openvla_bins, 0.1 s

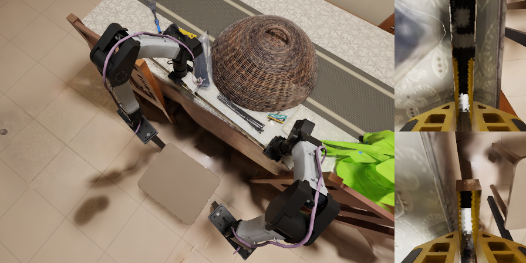R 304 80 797, -16 15 98, -65 73 -22, 13. L -73 -232 874, -2 26 97, -64 74 -21, 13. Camera 809, 0 -24 -97

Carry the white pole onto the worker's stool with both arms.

125 134 111 130 130 131 17 129 130 113 130 130 131 15
